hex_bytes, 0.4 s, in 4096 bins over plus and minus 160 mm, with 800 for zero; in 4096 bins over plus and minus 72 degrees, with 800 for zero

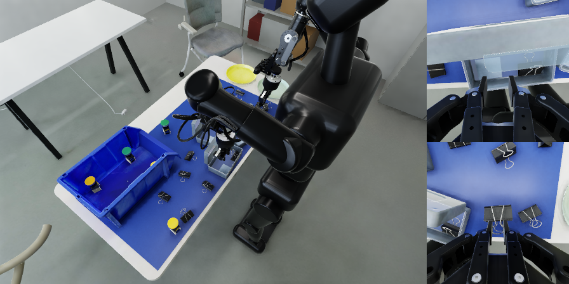R 246 850 881, -14 99 4, 57 5 82, 20. L 50 860 567, 3 100 4, 59 -5 80, 32. Camera 957, 0 80 60, 100 0 0

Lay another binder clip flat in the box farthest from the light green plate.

6E533486B7C38269D4EB081028B7F289C7DD80090D
